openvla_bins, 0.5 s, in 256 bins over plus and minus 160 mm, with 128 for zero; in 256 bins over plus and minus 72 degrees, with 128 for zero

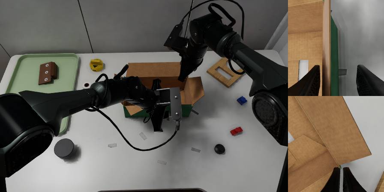R 147 -93 718, -2 34 94, 47 -83 30, 3. L 82 46 685, 57 28 78, 0 94 -34, 35. Camera 698, 0 -53 -85

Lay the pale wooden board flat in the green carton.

211 117 164 148 160 203 82 82 124 87 124 123 118 89
